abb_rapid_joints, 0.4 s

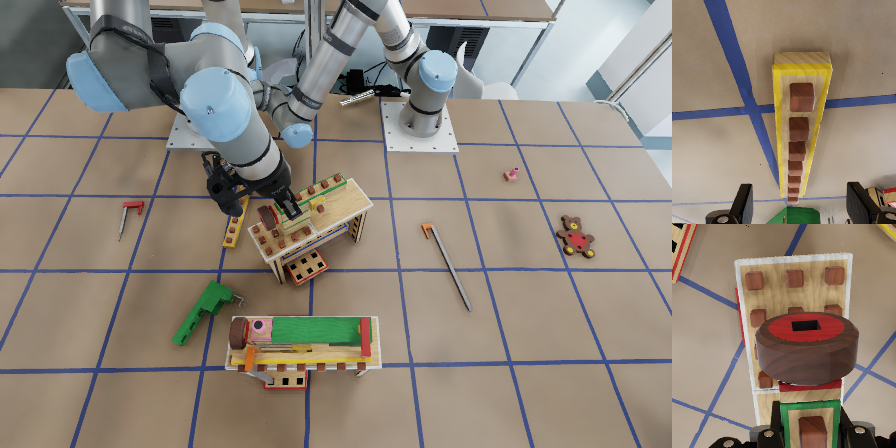R joints 104 -76 86 -97 -76 74, 509 -38 253, -14 22 -97, -86 -50 1, 32. L joints -153 -128 -108 -4 126 -226, 335 -216 62, 70 -9 -71, 11 99 -1, 66. Camera 869 24 809, -50 5 -87, 2 100 4
T_ROB_R: MoveAbsJ [104.2,-75.6,86.5,-97.0,-76.1,73.8], vmax, fine, tool0;
T_ROB_R: g_MoveTo 32.2;
T_ROB_L: MoveAbsJ [-152.9,-127.6,-108.4,-4.0,126.4,-226.3], vmax, fine, tool0;
T_ROB_L: g_MoveTo 65.8;

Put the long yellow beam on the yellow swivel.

T_ROB_R: g_MoveTo 0.4;
T_ROB_L: MoveAbsJ [-152.5,-128.5,-108.0,-3.4,126.2,-225.9], vmax, fine, tool0;
T_ROB_L: g_MoveTo 65.3;
